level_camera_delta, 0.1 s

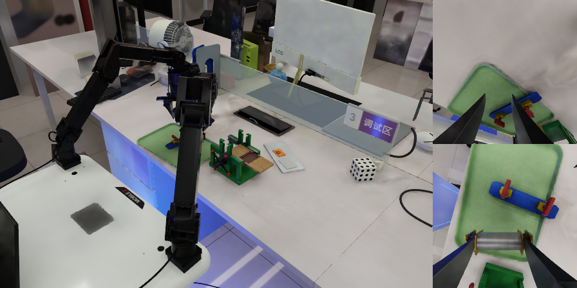R -81 681 1068, -29 94 16, 48 0 87, 77. L -151 692 1242, 0 100 -1, 100 0 -3, 40. Camera 754, 0 55 83, 100 0 0

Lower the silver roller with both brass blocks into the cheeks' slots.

R502494498500500500487 L500500500500500500501
